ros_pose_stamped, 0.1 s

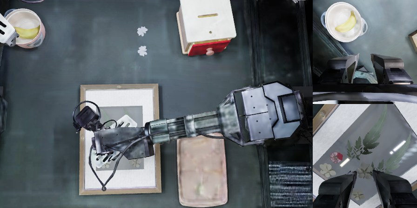R -81 21 52, 0 -3 -100, 74 -67 2, 27. L 187 303 167, 1 -1 -100, -57 -82 0, 24. Camera -79 -55 810, 14 -4 -99, -1 -100 4
right_pose: {position: {x: -0.0810, y: 0.0213, z: 0.0522}, orientation: {x: 0.914, y: 0.405, z: -0.005, w: 0.013}}
right_gripper: {position: 0.0268}
left_pose: {position: {x: 0.1870, y: 0.3030, z: 0.1668}, orientation: {x: 0.954, y: -0.300, z: 0.004, w: 0.002}}
left_gripper: {position: 0.0241}

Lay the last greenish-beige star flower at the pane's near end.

right_pose: {position: {x: -0.1107, y: 0.0238, z: 0.0636}, orientation: {x: 0.888, y: 0.459, z: -0.001, w: 0.004}}
right_gripper: {position: 0.0245}
left_pose: {position: {x: 0.1870, y: 0.3029, z: 0.1670}, orientation: {x: 0.954, y: -0.300, z: 0.004, w: 0.002}}
left_gripper: {position: 0.0238}
